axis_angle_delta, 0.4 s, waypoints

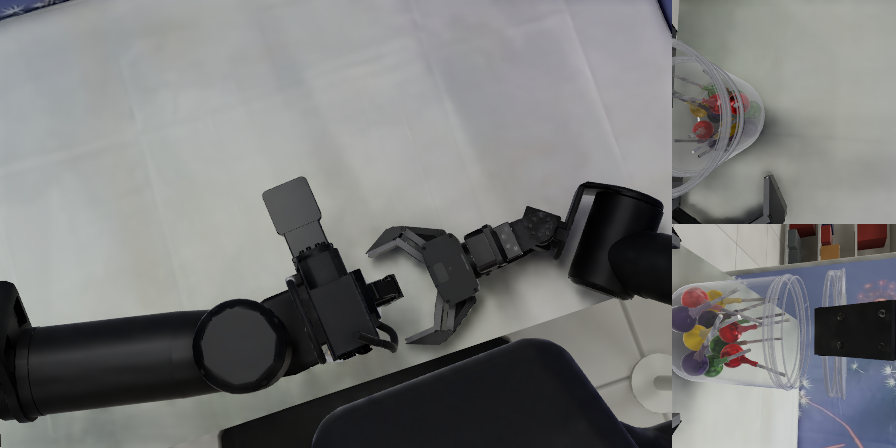R 209 -28 32, -9 97 -21, 100 9 0, 106. L 204 28 122, 0 0 -100, 9 -100 0, 103. Camera 145 46 1106, 16 -5 -99, -31 -95 0

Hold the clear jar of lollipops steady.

right position: 0.0 0.7 0.0; rotation: -0.69 -0.71 0.15 0.4; gripper: 10.7
left position: 0.0 0.2 -0.2; rotation: 0.89 -0.32 -0.33 0.3; gripper: 8.8
